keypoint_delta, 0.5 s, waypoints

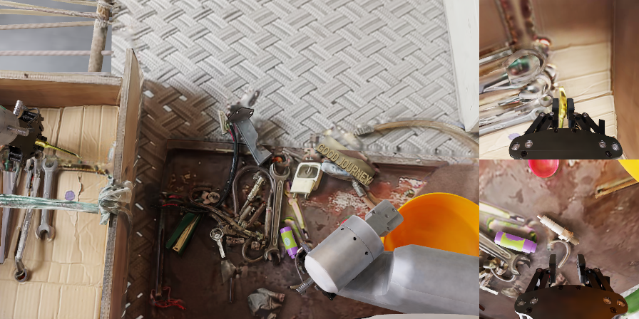R 124 939 98, -1 100 0, 63 1 -78, 27. L -357 924 331, 5 98 17, 28 -18 94, 10. Camera 988, 0 95 31, 100 0 0

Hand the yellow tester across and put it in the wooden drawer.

R498502498506500493496500505 L501501501504498513497503487
